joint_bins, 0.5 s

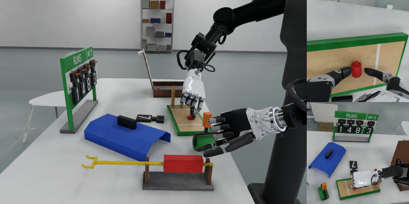R joints 68 -4 -21 49 -119 -33 27, 360 44 31, 11 24 -96, -18 96 22, 19, tips -1 107 196, -2 160 204, -11 117 143, -31 122 144, -48 130 145. L joints -34 70 -1 -97 -148 5 25, 355 354 83, 79 32 -52, 9 -90 -42, 68, tips 25 85 198, 27 178 208, 31 119 145, 49 121 142, 66 128 140. Camera 427 808 370, 10 -93 -36, -99 -11 1

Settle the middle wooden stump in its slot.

181 77 138 200 127 184 142 71 128 128 128 128 128 128 128 128 128 128 128 128 128 128 128 128 128 128 128 128 128 128 192 128 128 128 128 128 128 128 128 128 128 128 128 128 128 128
